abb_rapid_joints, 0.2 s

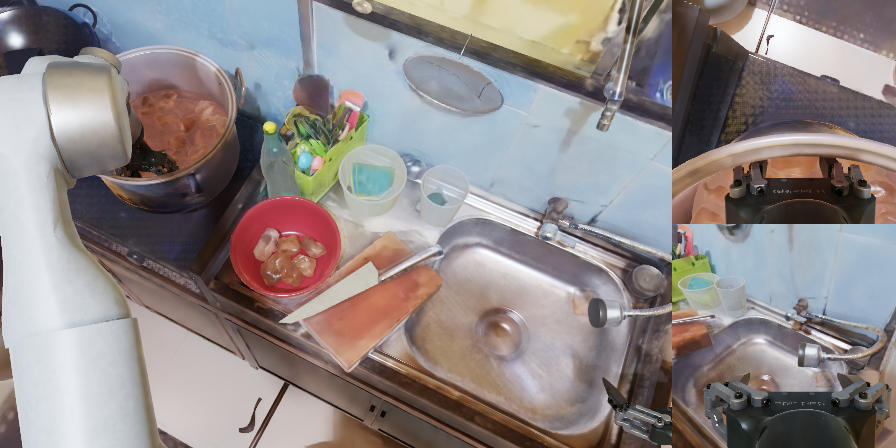R joints -122 73 72 135 20 -33 -39, 294 -341 186, 77 22 -60, 27 -96 0, 102. L joints 139 69 -13 -62 26 -35 -27, 560 464 103, 6 -2 -100, -1 100 -2, 61. Camera 81 74 1007, 44 5 -90, 12 -99 0
T_ROB_R: MoveAbsJ [-121.6,72.9,71.8,135.5,19.5,-32.7,-38.7], vmax, fine, tool0;
T_ROB_R: g_MoveTo 101.8;
T_ROB_L: MoveAbsJ [138.6,68.6,-13.1,-62.4,25.9,-35.0,-27.4], vmax, fine, tool0;
T_ROB_L: g_MoveTo 60.6;

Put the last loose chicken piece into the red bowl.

T_ROB_L: MoveAbsJ [138.8,68.6,-13.0,-62.2,26.0,-35.1,-27.7], vmax, fine, tool0;
T_ROB_L: g_MoveTo 60.5;
